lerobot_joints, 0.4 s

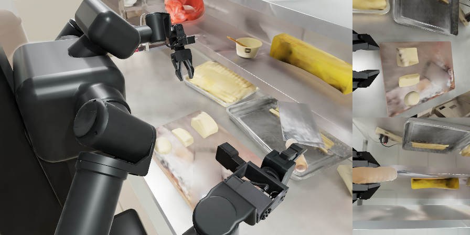R joints 43 -37 -39 -140 36 -4 18, 401 -355 350, 97 21 -10, 10 4 99, 29. L joints -47 62 -40 -96 11 22 -85, 460 287 223, -2 -53 -85, -100 3 0, 41. Camera -68 -596 818, 37 68 -63, 88 -47 0
{"right_j1.pos": 42.8, "right_j2.pos": -37.4, "right_j3.pos": -39.3, "right_j4.pos": -140.0, "right_j5.pos": 36.3, "right_j6.pos": -3.8, "right_j7.pos": 18.1, "right_grip.pos": 28, "left_j1.pos": -46.7, "left_j2.pos": 62.5, "left_j3.pos": -40.5, "left_j4.pos": -96.1, "left_j5.pos": 11.3, "left_j6.pos": 21.8, "left_j7.pos": -84.8, "left_grip.pos": 38}

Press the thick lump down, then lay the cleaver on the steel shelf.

{"right_j1.pos": 28.3, "right_j2.pos": -43.6, "right_j3.pos": -24.0, "right_j4.pos": -139.4, "right_j5.pos": 44.4, "right_j6.pos": 17.4, "right_j7.pos": 22.7, "right_grip.pos": 0, "left_j1.pos": -47.7, "left_j2.pos": 63.2, "left_j3.pos": -42.1, "left_j4.pos": -96.0, "left_j5.pos": 12.6, "left_j6.pos": 21.3, "left_j7.pos": -83.7, "left_grip.pos": 37}
